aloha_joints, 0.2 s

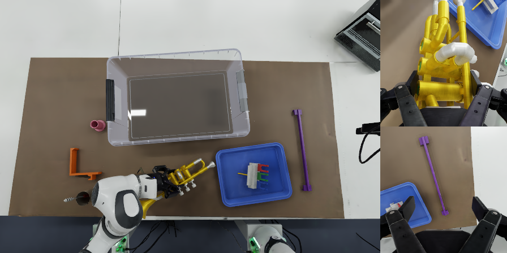R joints -11 -2 -11 -102 -1 101 -9, 518 -604 303, 0 0 -100, -19 -98 0, 89. L joints -8 -12 -35 -152 -89 142 81, 334 47 77, 3 -71 -71, -72 -51 47, 77. Camera 460 4 891, 13 -1 -99, 1 -100 1
[-0.131, -0.212, -0.613, -2.656, -1.555, 2.478, 1.410, 0.87, -0.188, -0.040, -0.196, -1.783, -0.009, 1.757, -0.162, 1.00]

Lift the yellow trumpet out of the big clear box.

[-0.132, -0.175, -0.618, -2.657, -1.587, 2.500, 1.461, 0.41, -0.188, -0.040, -0.196, -1.783, -0.009, 1.757, -0.162, 1.00]
